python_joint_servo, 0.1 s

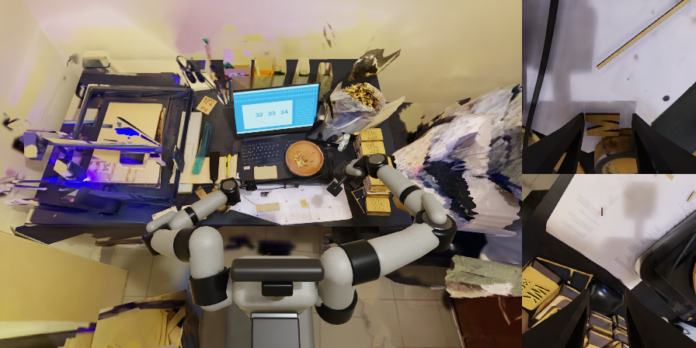R joints -68 65 -77 -92 -20 -23 -59, 422 -280 145, 3 1 -100, 70 72 2, 31. L joints -26 43 -52 -113 -32 65 -71, 401 172 14, -2 0 -100, -96 -28 2, 44. Camera -106 21 1218, 47 2 -88, 3 -100 -1
right.servo_j([-1.182, 1.127, -1.342, -1.600, -0.349, -0.402, -1.032])
right.gripper.move(0.031)
left.servo_j([-0.456, 0.759, -0.916, -1.975, -0.565, 1.134, -1.235])
left.gripper.move(0.044)

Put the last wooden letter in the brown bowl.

right.gripper.move(0.032)
left.servo_j([-0.445, 0.752, -0.915, -1.966, -0.576, 1.131, -1.214])
left.gripper.move(0.000)
